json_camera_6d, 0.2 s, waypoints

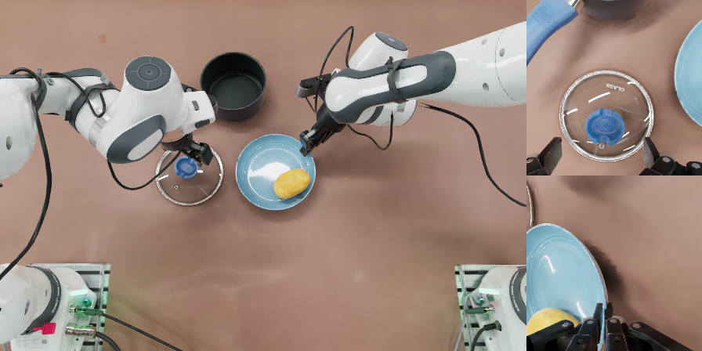R 110 -63 1072, -40 55 73, 71 -32 62, 4. L -184 -46 994, -1 32 95, 92 38 -12, 85. Camera 1049, -1 -32 -95
{"right": {"position": [0.110, -0.063, 1.072], "rotation": [-0.579, -0.770, 0.267, 0.713, -0.319, 0.625], "gripper": 0.004}, "left": {"position": [-0.184, -0.046, 0.994], "rotation": [0.401, -0.866, 0.297, 0.916, 0.384, -0.116], "gripper": 0.085}}

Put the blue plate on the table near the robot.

{"right": {"position": [0.107, -0.060, 1.089], "rotation": [-0.581, -0.770, 0.264, 0.709, -0.319, 0.629], "gripper": 0.000}, "left": {"position": [-0.184, -0.046, 0.994], "rotation": [0.401, -0.866, 0.299, 0.916, 0.384, -0.117], "gripper": 0.085}}
